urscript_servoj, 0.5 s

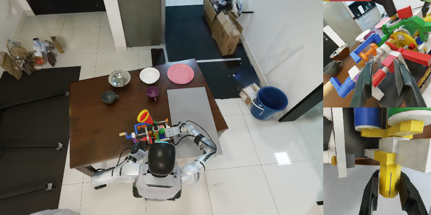R joints -65 -54 77 10 9 5 39, 348 -66 72, 33 49 -81, 83 26 50, 28. L joints 11 58 -52 -23 1 -16 45, 222 127 131, 93 -35 -2, -31 -81 -50, 30. Camera -181 -16 1235, 51 3 -86, 7 -100 0
servoj([-1.1360, -0.9437, 1.3511, 0.1801, 0.1488, 0.0947, 0.6742]) # right
rq_move(167) # right
servoj([0.1880, 1.0208, -0.9088, -0.4056, 0.0162, -0.2808, 0.7907]) # left
rq_move(159) # left

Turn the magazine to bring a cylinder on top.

servoj([-0.9271, -1.0445, 1.3497, -0.0001, -0.0937, 0.0817, 0.1666]) # right
rq_move(207) # right
